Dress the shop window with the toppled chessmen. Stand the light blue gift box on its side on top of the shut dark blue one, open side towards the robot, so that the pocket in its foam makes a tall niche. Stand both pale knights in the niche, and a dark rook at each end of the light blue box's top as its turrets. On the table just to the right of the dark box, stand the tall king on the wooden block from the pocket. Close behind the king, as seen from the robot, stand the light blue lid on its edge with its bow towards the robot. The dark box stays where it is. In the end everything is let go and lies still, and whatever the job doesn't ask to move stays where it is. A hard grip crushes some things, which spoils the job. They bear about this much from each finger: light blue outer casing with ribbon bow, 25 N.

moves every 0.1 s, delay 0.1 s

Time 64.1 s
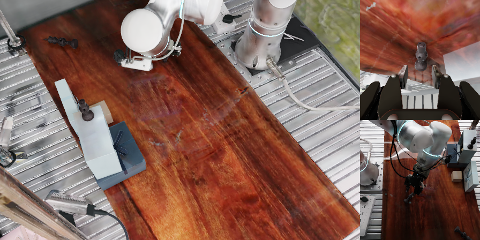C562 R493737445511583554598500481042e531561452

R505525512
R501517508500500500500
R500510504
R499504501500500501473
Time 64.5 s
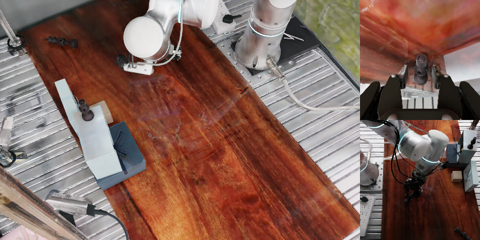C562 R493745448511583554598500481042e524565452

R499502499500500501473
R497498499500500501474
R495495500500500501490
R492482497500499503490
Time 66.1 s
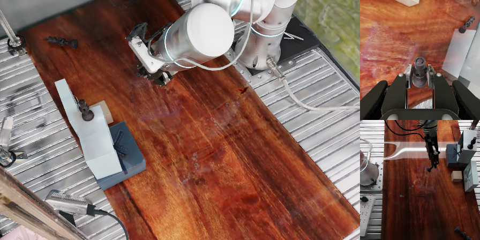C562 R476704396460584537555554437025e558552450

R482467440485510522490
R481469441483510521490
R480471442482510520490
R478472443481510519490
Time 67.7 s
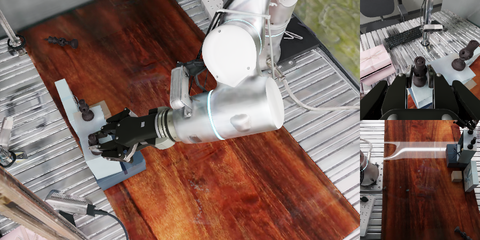C562 R452683331413549503497500400025e538559429

hold
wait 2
R500499500500500500517
R500499500500500500517
R500498500500500500517
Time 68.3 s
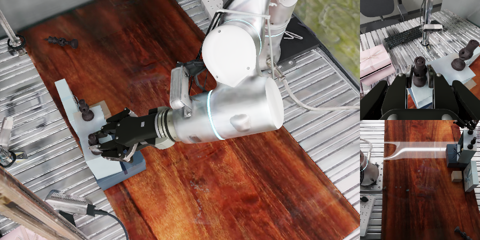C562 R452683331413549503497500400030e538559429

R500497500500500500508
R505491498
R510486497499500501500
R520476496499498501500
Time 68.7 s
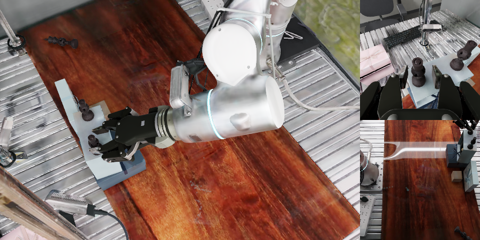C562 R452682331413550503497500400042e540559430

R527471501501497500500
R518481525511493493500
R507496547520490486500
R489508568522489483500
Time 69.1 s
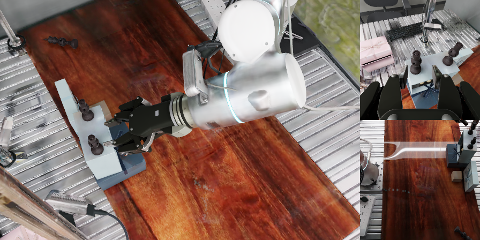C562 R460676336418557502507513401042e549554438

R486516570523485481500
R479521572522484482500
R476523569519483483500
R474525563517481484500
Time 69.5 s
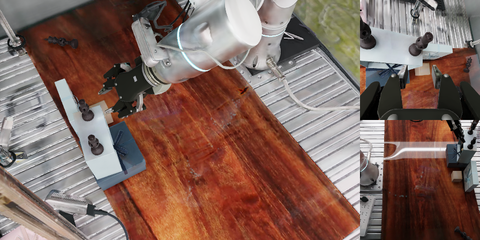C562 R455683361435576505540540418042e561551450

R473525558515480485500
R472525552513479487500
R471525547511479488500
R471525543510478488505
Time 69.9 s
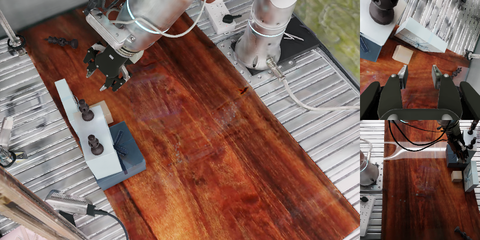C562 R445693382450587504574545450042e559552453

R470523539509477489505
R468521536507476490505
R468521533506475491500
R467520531505475491500e464513512
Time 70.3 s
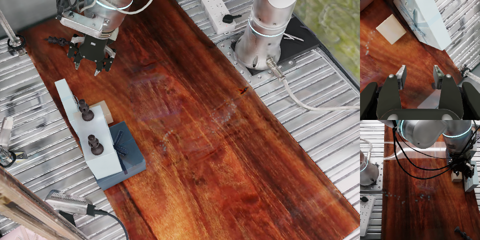C562 R434703399464593501593536491047e547555456

R467520532505473490500e462516515
R464520537505473491500
R462519539504473491500
R462518542503471490500
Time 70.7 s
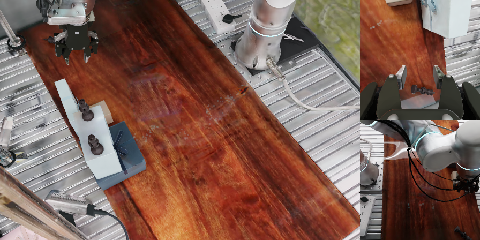C562 R422713414478598497591521537047e532562463

R460516543501469489500
R458513547500469490500
R456511550499470490500
R454508554499472492500
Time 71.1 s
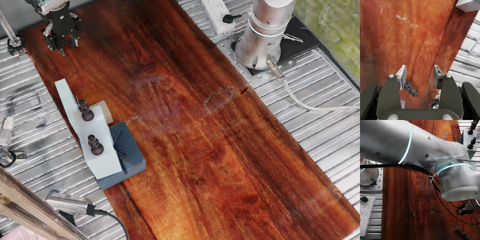C562 R411722434498600496562504579047e516576476

R449505556498474494500
R457507550498478495500
R465510541498484497500
R482514523499491499500
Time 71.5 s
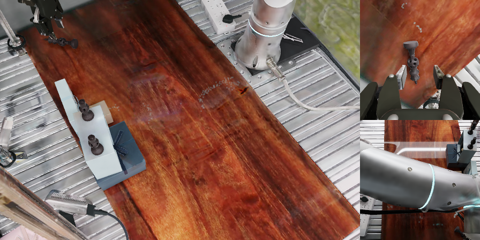C562 R397727455510600497526500597047e503592484

R494517508500496500500
R501512500e496504496
R502506500e497501496
hold
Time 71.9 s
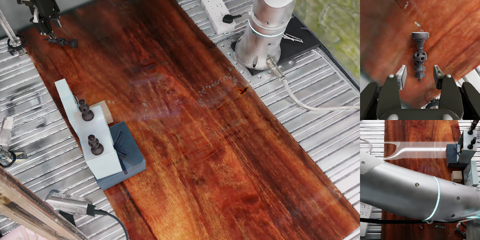C562 R394732459511599498519500598047e500597485

R498497500
R498498500
R499498500
R499498500
R499498500
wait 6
R501506500
R503512499500500499500
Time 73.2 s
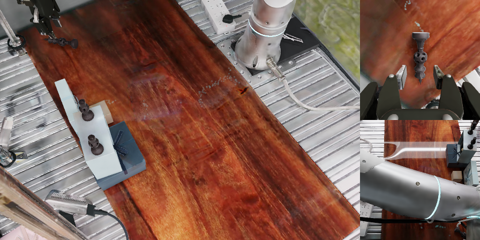C562 R394732459510599498519500598047e500597485

R506522500
R506530500
R506531500
R506529500
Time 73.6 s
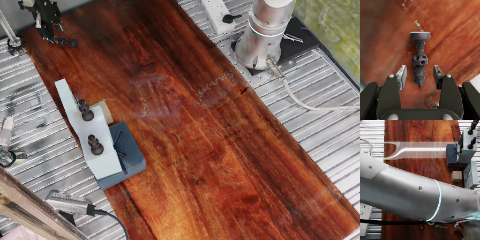C562 R394740459510599497520501598047e498600485

R502520500
R500512500
R498505499501500501473
R498501500501500501473
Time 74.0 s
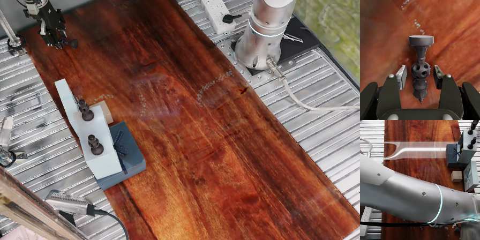C562 R395746459511599498520500598047e496603485

R500499500500499500474
R499496501500499500489
R497482501501501501489
R497468500501501502489
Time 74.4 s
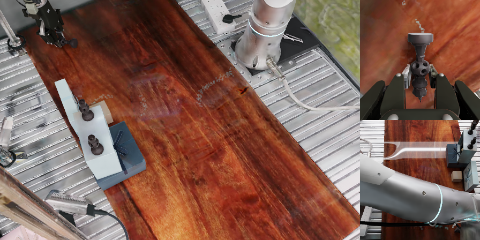C562 R394745459510600498519500598031e497602485

R509472492498513503490
R524485485495526502490
R532499479492534501490
R532503473490539501490
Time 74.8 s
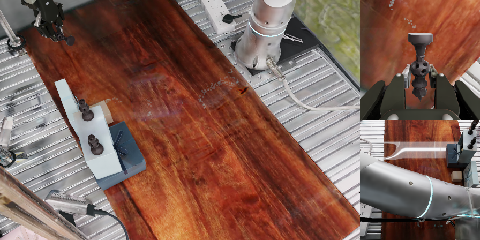C562 R396736455503600491547507588031e503593487

R526500470488540498490
R522498469487540496490
R515494469485540494490e513485497
R517491470484540492490
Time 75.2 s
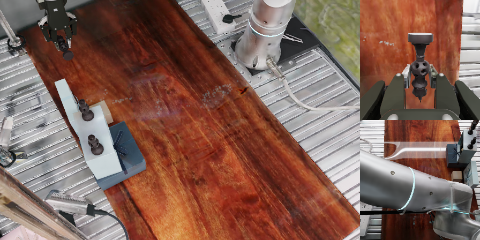C562 R403734442494596472590517540031e511586488

R515490475484539489490
R516489476482538487490
R516488477481537484490
R517487478480536482490
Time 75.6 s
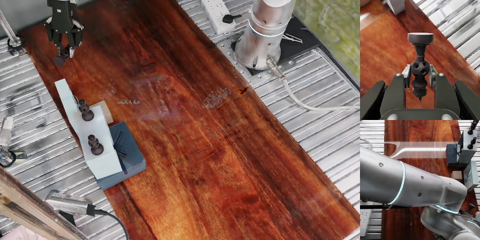C562 R408730431488588453597502477031e516582489

R518486479480534480490
R519486481480533479490
R521486482479532476490
R524487482478530474490
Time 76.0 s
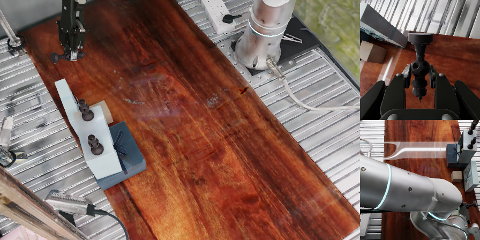C562 R415724423483575436567461437031e521581494

R524488483478529473490
R526489482477528472490
R528491480477526470490
R529492479476524469490
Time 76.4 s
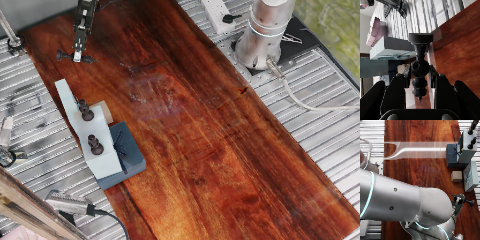C562 R423719417478559423511423438031e526581500

R528492477476522468490
R528492476475522467490
R528493473474520467490
R530494470473518465490
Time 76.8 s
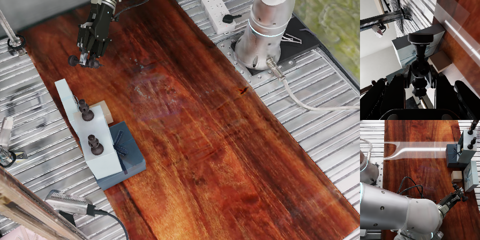C562 R431715409472541413454415474031e529584507

R528494467473515464490
R526494465472513465490
R519493462472511465490
R515493460471510463490e482528510
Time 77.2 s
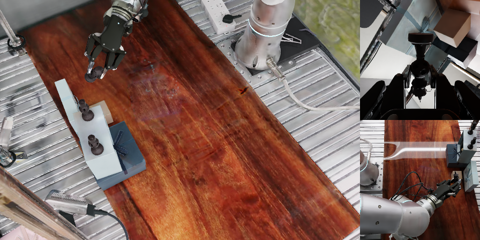C562 R440712397467522408415450519031e528592513

R507497460475507470490e476529505
R504505463481504476490
R497515474489502485490
R493521481495500494490
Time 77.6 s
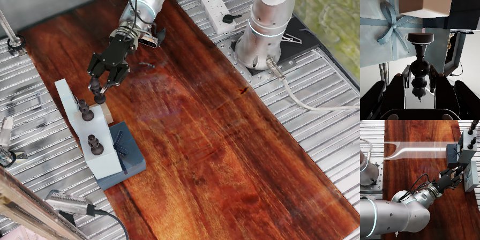C562 R442712383463507407407497537031e520603515

R493519491
R496514497500501500490
R498506500
R500502499
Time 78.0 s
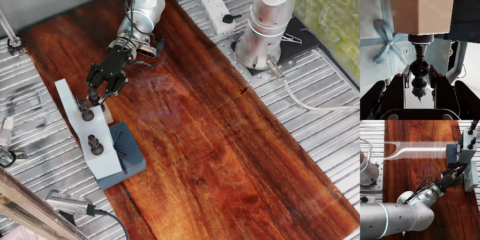C562 R440717379463506407407500537031e514610515

R501501499
R501501499
R501501499
R501501499
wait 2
R501501499500499500517
R501501499500500500517
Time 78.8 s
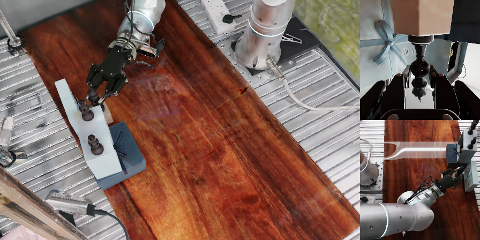C562 R439718379463506407407500537031e514611515

R501501499500500500517
R501501500500500500509
R503500505
R504499509
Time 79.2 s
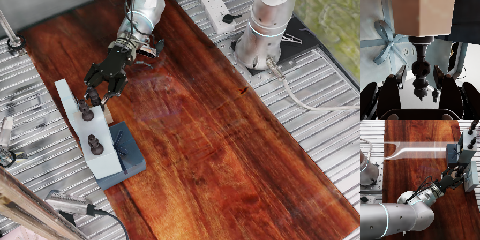C562 R439718379463506407407499537048e514610515

R507498520
R510495528
R511490531501500500511
R512484528501500501511
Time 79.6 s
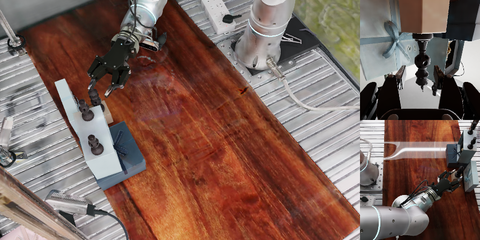C562 R442717388463507407407499537049e520607518

R513476522500499501527
R513475520499499500517
R512474518499500501531
R512475516499500500518
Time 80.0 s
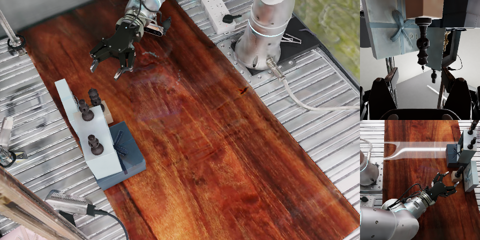C562 R445710398462507408407499538074e529598519

R511480509499499500520
R508485505499499500507
R506490500498499500505
R504494498
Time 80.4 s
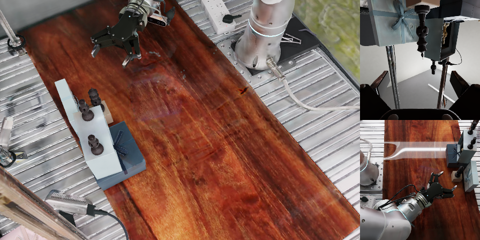C562 R448704403462507408407500538096e536592518

R503496497
R503497497
R503497497
R502498498
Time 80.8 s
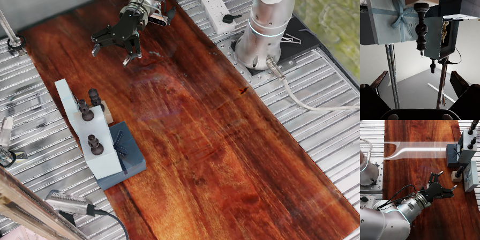C562 R449703403462506408407500538096e537592518

R502497498
R502497498
R501498498
R501498499
R500499499
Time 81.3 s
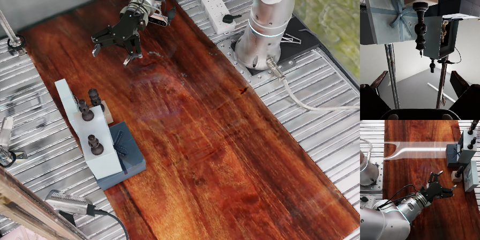C562 R449703402463506407407500537096e537592519

R500499499
hold
hold
hold
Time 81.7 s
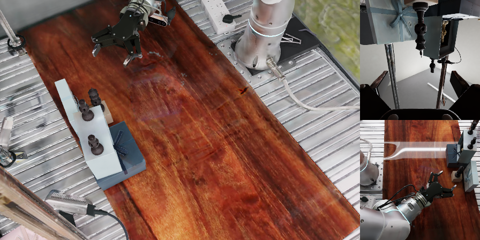C562 R449703402463506407407500537096e537592519

hold
hold
hold
hold
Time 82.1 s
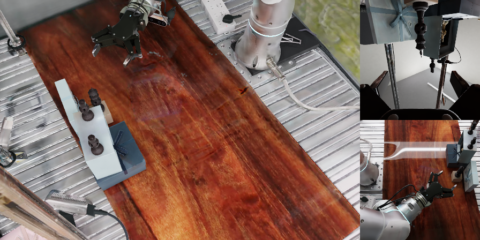C562 R449703402463505407407500537096e537592519

hold
hold
hold
hold
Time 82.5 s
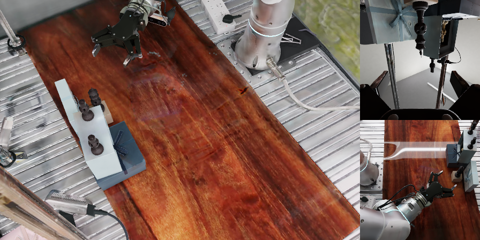C562 R449703402463505407407500537096e537592519

done
